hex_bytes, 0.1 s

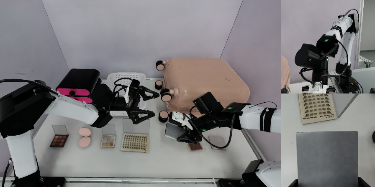R 173 559 360, -58 80 17, 23 -5 97, 62. L 47 371 359, 94 -24 -24, -25 0 -97, 91. Camera 682, 0 67 75, 100 0 0

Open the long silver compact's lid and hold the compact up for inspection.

88C8007A57E38DF83170C800800800800800800000
